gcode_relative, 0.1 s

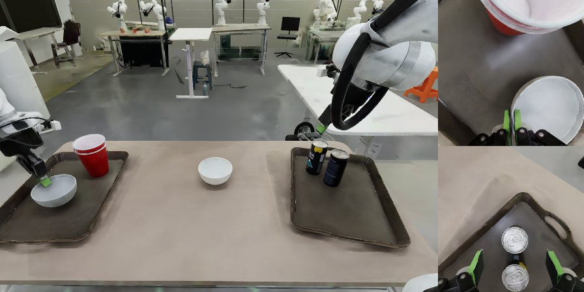R 563 -391 187, 28 20 -94, 57 -82 0, 84. L 442 470 66, -3 -23 -97, -50 -84 22, 4. Camera -107 -62 551, 84 1 -54, 1 -100 0

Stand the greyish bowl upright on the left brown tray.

T1 G91 G1 X0.0 Y0.0 Z0.0 A0.0 B0.0 C0.0 S85.4
T2 G91 G1 X0.0 Y0.0 Z-2.2 A0.0 B0.0 C0.0 S0.0
